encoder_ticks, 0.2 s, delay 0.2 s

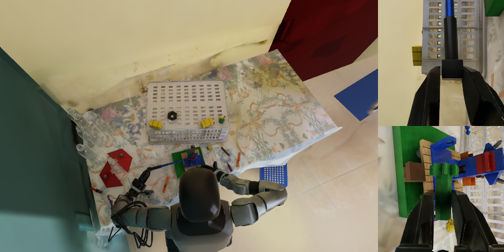R joints -39 -62 72 -34 -7 26 0, 228 -43 103, 53 62 -58, 73 2 68, 14. L joints -21 63 -68 40 41 -21 79, 234 224 94, 82 -57 5, 6 0 -100, 20. Camera -43 47 1163, 43 -3 -90, -6 -100 0
1599,1345,2862,1667,1967,2349,2043,14,1805,2767,1274,2498,2514,1811,2952,20

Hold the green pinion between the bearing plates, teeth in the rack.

1583,1361,2876,1667,1942,2370,2056,0,1829,2761,1276,2527,2533,1802,2965,0
